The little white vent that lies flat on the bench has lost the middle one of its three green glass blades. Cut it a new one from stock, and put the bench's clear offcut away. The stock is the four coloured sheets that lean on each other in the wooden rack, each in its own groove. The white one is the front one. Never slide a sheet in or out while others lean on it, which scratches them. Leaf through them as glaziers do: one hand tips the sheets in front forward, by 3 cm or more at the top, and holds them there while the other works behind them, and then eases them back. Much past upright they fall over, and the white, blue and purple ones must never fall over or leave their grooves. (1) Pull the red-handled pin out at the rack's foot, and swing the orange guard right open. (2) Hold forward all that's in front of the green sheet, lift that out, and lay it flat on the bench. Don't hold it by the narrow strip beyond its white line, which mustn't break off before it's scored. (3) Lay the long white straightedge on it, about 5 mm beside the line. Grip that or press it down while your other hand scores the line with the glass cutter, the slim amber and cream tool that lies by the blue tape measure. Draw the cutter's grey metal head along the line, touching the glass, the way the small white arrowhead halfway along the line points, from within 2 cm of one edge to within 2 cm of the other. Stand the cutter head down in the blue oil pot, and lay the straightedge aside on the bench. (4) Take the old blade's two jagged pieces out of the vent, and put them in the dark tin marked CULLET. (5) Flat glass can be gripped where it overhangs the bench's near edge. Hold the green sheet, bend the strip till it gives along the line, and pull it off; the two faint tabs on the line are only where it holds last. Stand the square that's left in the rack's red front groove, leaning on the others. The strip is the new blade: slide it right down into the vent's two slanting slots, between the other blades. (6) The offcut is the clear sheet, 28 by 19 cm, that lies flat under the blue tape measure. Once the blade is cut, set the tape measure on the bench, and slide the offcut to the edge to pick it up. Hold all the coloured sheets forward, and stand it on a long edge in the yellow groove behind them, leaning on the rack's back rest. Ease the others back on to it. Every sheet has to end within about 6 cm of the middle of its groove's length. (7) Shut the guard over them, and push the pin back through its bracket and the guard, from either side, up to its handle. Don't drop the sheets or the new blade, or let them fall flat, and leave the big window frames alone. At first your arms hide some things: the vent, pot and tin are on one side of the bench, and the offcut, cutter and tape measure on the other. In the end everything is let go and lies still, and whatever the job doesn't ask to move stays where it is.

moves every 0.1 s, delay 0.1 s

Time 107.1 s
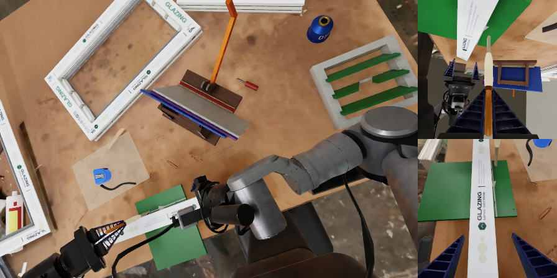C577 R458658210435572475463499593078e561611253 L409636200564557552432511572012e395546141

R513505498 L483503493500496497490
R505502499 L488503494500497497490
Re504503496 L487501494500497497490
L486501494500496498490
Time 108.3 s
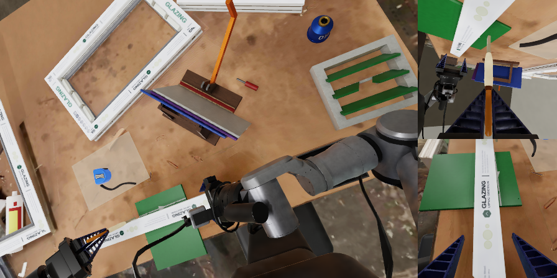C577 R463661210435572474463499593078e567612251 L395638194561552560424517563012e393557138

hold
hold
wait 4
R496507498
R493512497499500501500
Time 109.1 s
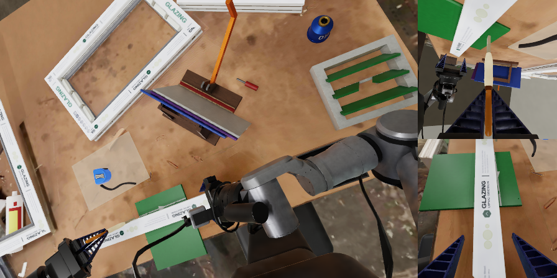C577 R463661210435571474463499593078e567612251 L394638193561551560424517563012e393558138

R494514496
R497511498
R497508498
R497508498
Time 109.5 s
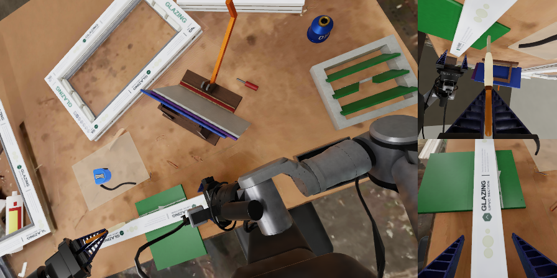C577 R460665209434571474463499593078e566614249 L394638193561551560424517563012e393558138

R498508498
R498507498
R498507499
R497507498
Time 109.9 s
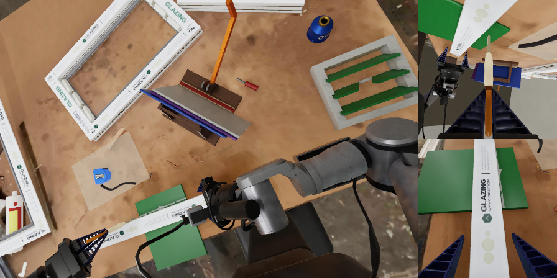C577 R459667208434571474463500593078e565615248 L394638193561551560424517563012e393558138

R498506499
R499503499
R500502499
R501501499500501499460
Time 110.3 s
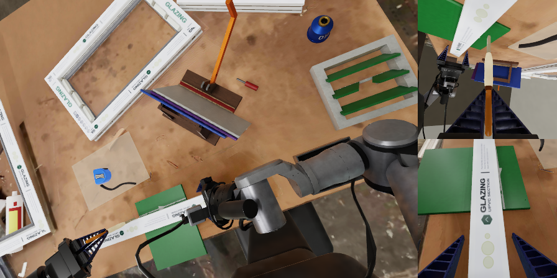C577 R458669208434571474463499593078e564616247 L394638193561551560424517563012e393558138

R501502499500501499460
R500501499500500500460
R500501499500500500460
R500500499500500500460
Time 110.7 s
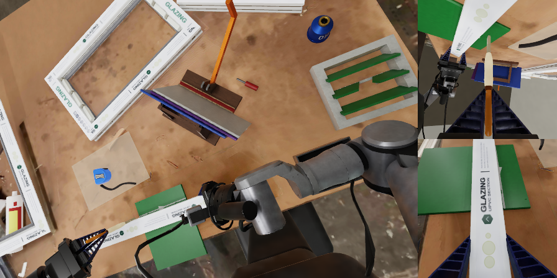C577 R458669208435571475463499593053e564616247 L394638193561551560424517563012e393558138

R500500499500500500460
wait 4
R500501500 L501506501
R500501501499499500490 L501511501
L501511501500499499490
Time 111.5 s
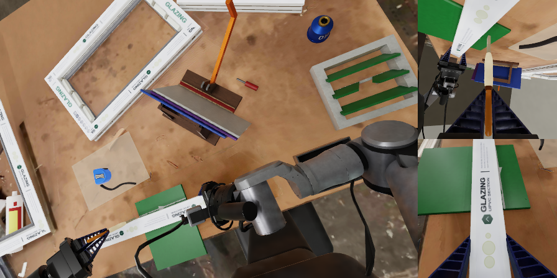C577 R458669208435571474463500593053e564616247 L395639193562551560424517563012e393559138

R500500502 L500509501
R500500503 L500508501
R500501503 L500506501
R500501503 L500506501
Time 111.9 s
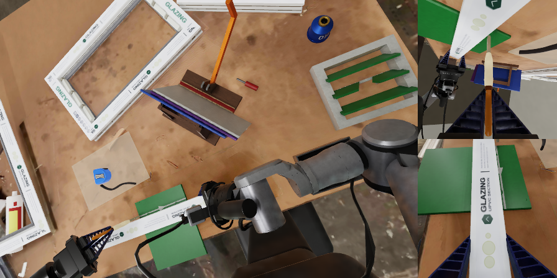C577 R458669208435571473462500593053e564615247 L395643194562551560424518563012e393563137

R500501502 L500506500
R500501502 L500506500
R500501502 L500505500
R500500503 L500503500
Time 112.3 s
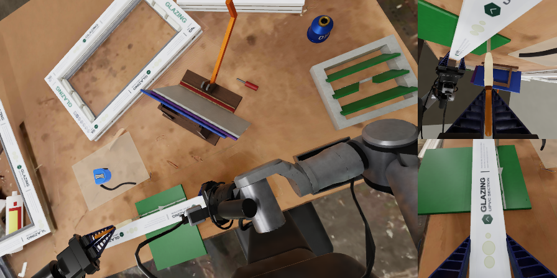C577 R458669208435571473462500593053e564615248 L395645194562551560424518563012e393565137

R500500503
R500501502
R500501502
R500501502
R500500502
R500500502
R500501502
R500501502
R500500502
R500500502 L503502501
R500501502 L506502502
R500501502 L509502503
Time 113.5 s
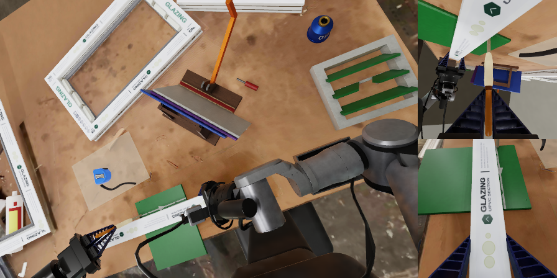C577 R458669208435571473462500593053e564615248 L396645194562550560424518563012e393565137

R500500502 L512502503
L513502503
L514502502
L514502502
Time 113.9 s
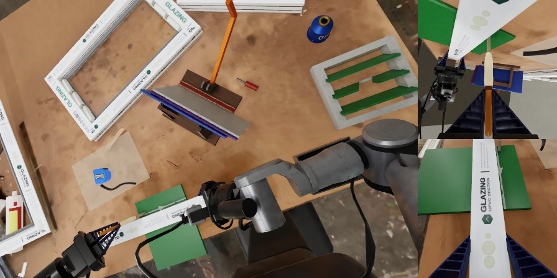C577 R458669208435571473462500593053e564615248 L400645196561551561424517563012e393562137

L514502502
L512503502
L511503501
L509503500
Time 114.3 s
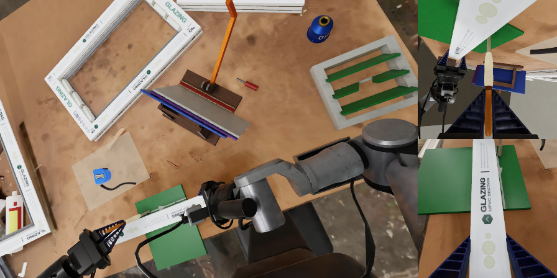C577 R458669208435571473462500593053e564615248 L404645198561550561424517563012e393559137

L509503500
L508503500
L508503500
L507503499
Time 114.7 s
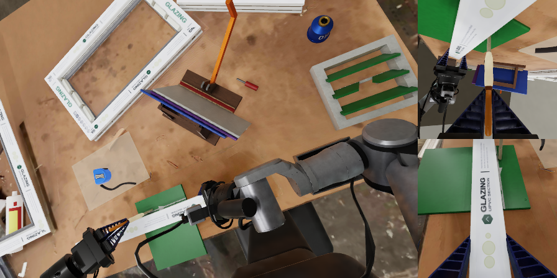C577 R458669208435571473462500593053e564615248 L407645200562550561424517563011e393558137

L504503498
L502503497
L502503497
L501503497
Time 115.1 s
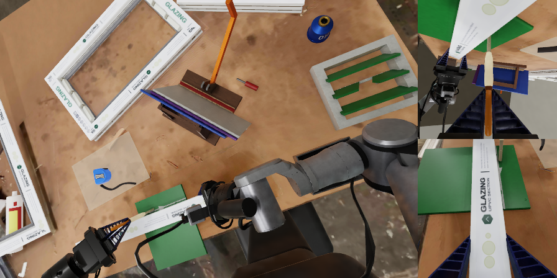C577 R458669208435571473462500593053e564615248 L408645200562550561424517563011e393557137

L501503497
L501503497
L501503497
L501503497
L508503498
L514502500500500498490
L518503501
L517503503
L517502503
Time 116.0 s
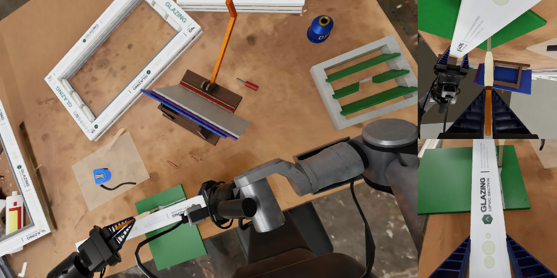C577 R458669208435571473462500593053e564615248 L413645201562548561424518563012e393557137

L517503502
L517503502
L517503502
L517504502
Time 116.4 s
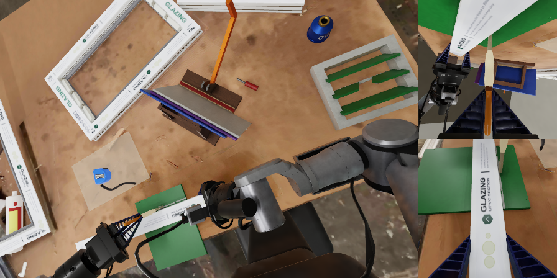C577 R458669208435571473462500593053e564615248 L419645204562548562424518563012e394555138

L518505502
L517505501
L516505501
L515505501
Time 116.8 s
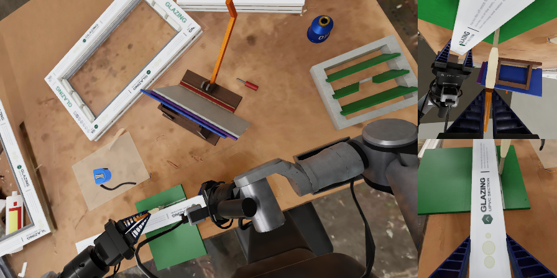C577 R458669208435571473462500593053e564615248 L425644207563548562425518563013e394554138

L515505501
L514505501
L512504501
L510503501
